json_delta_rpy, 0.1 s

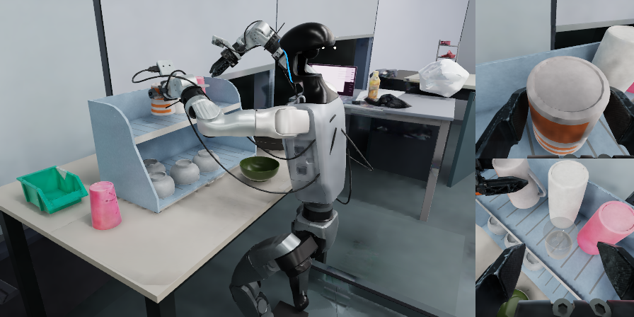R 401 -94 344, 59 49 -65, 64 -77 0, 76. L 482 84 296, 87 -43 -25, -43 -90 4, 68. Camera -343 922 528, 49 -78 -37, -85 -53 0

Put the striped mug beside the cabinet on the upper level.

{"left": {"position": {"x": 6.2, "y": -4.5, "z": -2.7}, "rotation": {"roll": 0.3, "pitch": 0.8, "yaw": 0.0}, "grip": 0.60}}
